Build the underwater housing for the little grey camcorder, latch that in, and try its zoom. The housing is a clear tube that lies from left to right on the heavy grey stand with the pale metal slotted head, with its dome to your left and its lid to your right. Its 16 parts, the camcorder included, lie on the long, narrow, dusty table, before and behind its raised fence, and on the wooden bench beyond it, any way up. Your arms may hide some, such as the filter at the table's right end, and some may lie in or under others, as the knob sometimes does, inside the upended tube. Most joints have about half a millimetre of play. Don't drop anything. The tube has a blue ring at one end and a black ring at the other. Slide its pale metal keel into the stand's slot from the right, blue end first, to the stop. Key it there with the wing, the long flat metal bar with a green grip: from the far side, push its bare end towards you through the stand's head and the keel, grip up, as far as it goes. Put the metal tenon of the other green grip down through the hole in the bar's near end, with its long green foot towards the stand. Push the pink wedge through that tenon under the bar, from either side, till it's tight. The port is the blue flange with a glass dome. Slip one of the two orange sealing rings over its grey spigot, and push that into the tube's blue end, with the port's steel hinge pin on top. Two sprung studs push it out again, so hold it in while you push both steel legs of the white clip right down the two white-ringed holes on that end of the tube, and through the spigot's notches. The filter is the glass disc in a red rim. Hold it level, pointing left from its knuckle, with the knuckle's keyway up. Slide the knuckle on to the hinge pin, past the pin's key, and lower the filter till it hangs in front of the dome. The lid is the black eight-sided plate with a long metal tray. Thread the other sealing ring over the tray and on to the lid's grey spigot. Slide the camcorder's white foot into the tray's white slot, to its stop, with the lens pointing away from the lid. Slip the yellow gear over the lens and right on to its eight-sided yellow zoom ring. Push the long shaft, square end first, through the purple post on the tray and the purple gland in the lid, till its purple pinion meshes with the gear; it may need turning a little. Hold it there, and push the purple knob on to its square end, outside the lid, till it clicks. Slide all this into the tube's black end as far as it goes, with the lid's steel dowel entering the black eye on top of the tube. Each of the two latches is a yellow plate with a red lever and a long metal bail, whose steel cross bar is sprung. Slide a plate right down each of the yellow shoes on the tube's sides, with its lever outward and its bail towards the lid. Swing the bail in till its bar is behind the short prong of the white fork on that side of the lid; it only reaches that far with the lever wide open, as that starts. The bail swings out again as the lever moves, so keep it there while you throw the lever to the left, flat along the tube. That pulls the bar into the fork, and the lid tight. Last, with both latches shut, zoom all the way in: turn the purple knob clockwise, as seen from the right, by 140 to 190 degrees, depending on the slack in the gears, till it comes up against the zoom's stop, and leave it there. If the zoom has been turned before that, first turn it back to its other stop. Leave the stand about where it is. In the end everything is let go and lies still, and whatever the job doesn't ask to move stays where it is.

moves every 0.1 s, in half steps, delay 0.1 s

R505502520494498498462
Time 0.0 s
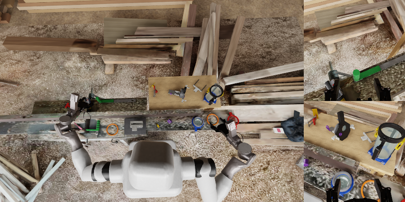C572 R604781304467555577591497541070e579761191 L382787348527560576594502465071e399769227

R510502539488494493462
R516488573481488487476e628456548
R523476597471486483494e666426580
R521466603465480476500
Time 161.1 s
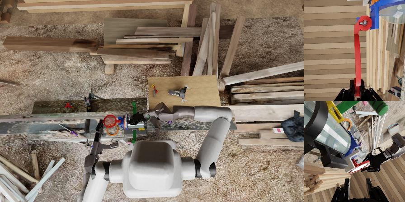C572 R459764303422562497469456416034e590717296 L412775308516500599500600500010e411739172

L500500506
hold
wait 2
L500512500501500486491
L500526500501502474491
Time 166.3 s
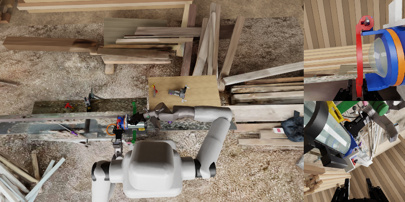C572 R460764304422562497468455417037e592717295 L434807309499482598600507502018e422764189

R564486541468534502508 L499516448500504502500
R582478548458544504500 L499522432498504506500
R591474556456548504500 L492526452497520520500
R591472556456546506500e563502437 L471524479496532532500
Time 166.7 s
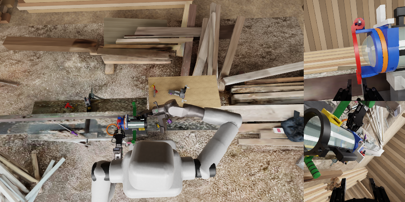C572 R474760311420560501450434443047e602716287 L436809300506481598599510496020e421762186

R593470559456546506500e555502439 L462520496500540544500
R593474557454548504500 L468516500504544546500
R593476559454548504500 L468514506506546546500
R593474559456546504500 L467512510508546548500e415482560
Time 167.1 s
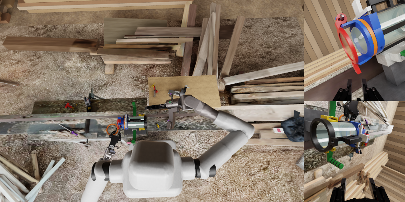C572 R492755322419558507441420489047e613715275 L433813297542486590586538466020e406759192

R595480561456546504500 L467508512510546547500e421480564
R593484559456546504500 L469508515510546545500
R595492559456548502500e518502465 L471508515512546547500
R593496557456548502500e513506471 L473506515512548547500
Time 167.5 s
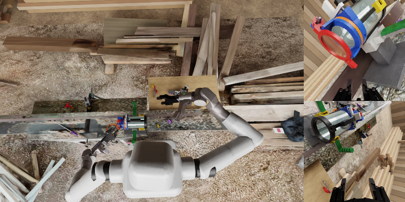C572 R511751333421559514448423537047e619712266 L429815298573500568552565445020e389754205

R591508554454546506500 L471504515510548547500
R593518555454546506500 L469504517510546547500
R593532555454546504500 L467504516512546547500
R594542553454546504500 L467504516512546545500
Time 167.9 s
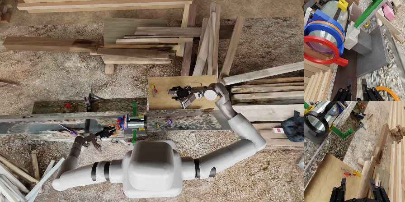C572 R530752344424562519471441575047e621713262 L426817299589525538504579439020e376744222

R592556552452546504500 L465502518512544547500
R592568552452546504500 L467502518512544549500
R584582548454542504500e487526523 L471500519512544547500
R580590546456540504500e483532529 L473502519512544547500
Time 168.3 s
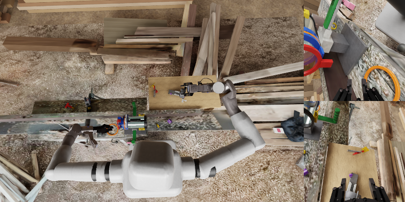C572 R550764355429567522502471596047e620714264 L420820300583554510456576451020e371735234

R564586537464534504500 L473502519512544547500
R555580531470528503500 L475500519512544547500
R535560520478520503500 L475498519512542547500
R523544513486514501500 L477496521512542547500
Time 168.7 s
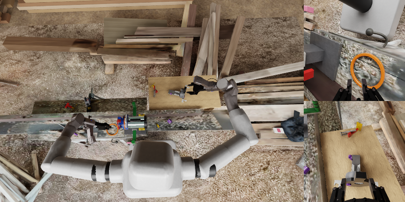C572 R563780363432571521526495597047e616719269 L414823301558581490420555477020e369727243

R508522504492504500500 L477496519510544547500
R500508500 L477496519510544547500
R496500500 L481496517510544547500
L485496513510542545500
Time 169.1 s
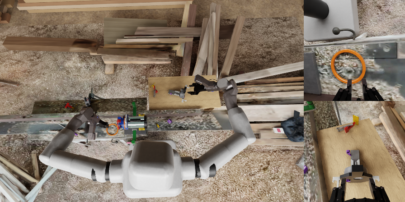C572 R565784364433571520529500596047e615721271 L407824303520596482403522509020e370721251

L494498508506532532500
L502498504503524520500
L502500502502512510500
L504498502
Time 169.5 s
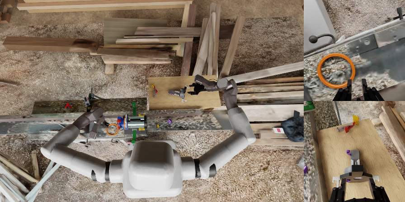C572 R565784364433571520529500596047e615721272 L404824304494599484405499531020e372719258

hold
hold
hold
hold
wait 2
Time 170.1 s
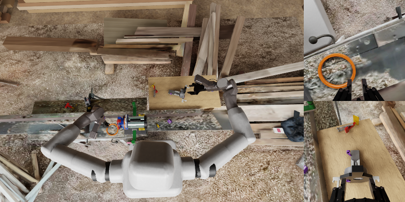C572 R565784364433572520529500596047e615721272 L405824304493599484405498532020e372719258

hold
R488512505 L504518500500498498500
R478526509 L508536498500498496500
R470536509 L504548492
R468540506 L502552490
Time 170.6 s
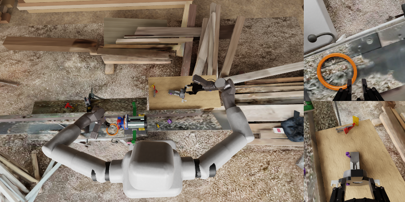C572 R562787366433571520529500596047e613722273 L405829305495599485405500531020e372720259

R474532505 L500542490e507500518
R484522503 L500528490e505492516
R496512502500500500460 L494512496500500500480
R500506500502500500460 L498504500500500500480
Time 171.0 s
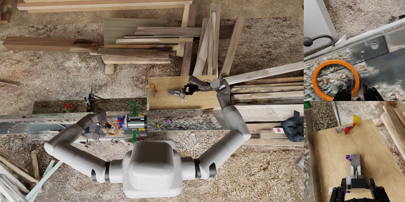C572 R557792367433571520529500596041e611724276 L406836303496599485405501530015e374721262

R502504500500500500467 L498500500500500500491
R502504500500500500475 L498500498500500500493
R502504500500500500475 L498500498500502500494
R502504498500500500475 L498500498500502500494
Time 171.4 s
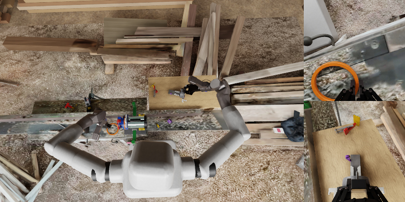C572 R557792367433571520528500596026e611724276 L406836304496599485405501530008e374721262

hold
hold
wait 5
R502480500 L500476500
R502458500 L500452500
